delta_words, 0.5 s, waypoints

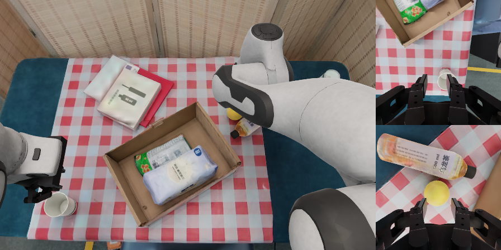R 173 750 415, 0 100 0, -63 0 -78, 40. L -317 588 122, 0 100 0, 2 0 -100, 32. Camera 869, -1 92 40, 100 1 0

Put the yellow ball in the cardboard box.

R down 6 away 8 tipaway 0 open 1 L right 0 tipaway 0 open 1
